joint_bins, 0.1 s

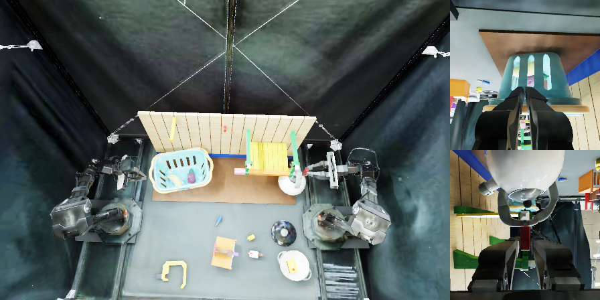R joints -117 -21 52 60 99 53, 188 -349 229, 2 94 -34, -100 3 2, 13. L joints 107 -22 60 -50 74 127, 177 362 112, 4 -76 -65, 100 5 -1, 0. Camera -216 12 1228, 44 -1 -90, 2 -100 2

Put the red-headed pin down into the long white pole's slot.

128 128 128 128 128 127 0 128 128 128 128 128 128 0
